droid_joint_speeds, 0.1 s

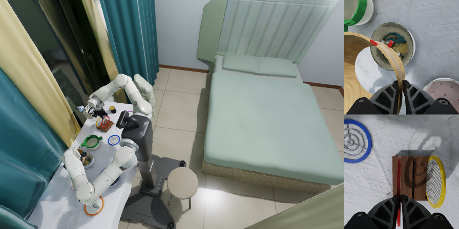R joints 37 -48 -60 -91 54 34 50, 440 -281 159, 1 0 -100, 96 -27 1, 4. L joints 7 -29 -1 -107 5 7 -67, 448 182 166, 24 -19 -95, -74 59 -31, 3. Camera -374 658 1519, 10 -62 -78, -99 -16 0

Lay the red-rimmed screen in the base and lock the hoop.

[0.10, 0.09, 0.11, -0.33, 0.00, 0.22, -0.31, 1.00, 0.00, 0.00, 0.00, 0.00, 0.00, 0.00, 0.00, 1.00]
